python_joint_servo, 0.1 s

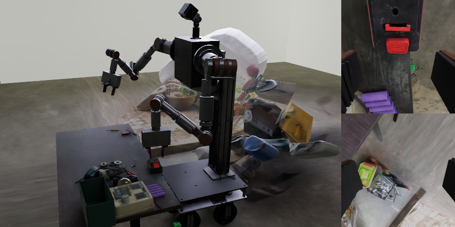R joints -71 48 100 -120 48 122 -13, 572 -443 229, 25 2 -97, 62 -77 15, 72. L joints -93 -80 105 -127 -15 126 61, 475 420 111, 0 0 -100, -99 11 0, 57. Torso joints 581. Base. Camera 903 1810 873, -32 -88 -34, -94 34 0
right.servo_j([-1.248, 0.845, 1.750, -2.091, 0.846, 2.128, -0.230])
right.gripper.move(0.072)
left.servo_j([-1.631, -1.395, 1.830, -2.215, -0.263, 2.194, 1.060])
left.gripper.move(0.057)
torso.move(0.581)
base.move(0.000, 0.000, 0.000)

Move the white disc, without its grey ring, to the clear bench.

left.servo_j([-1.634, -1.395, 1.830, -2.215, -0.263, 2.194, 1.051])
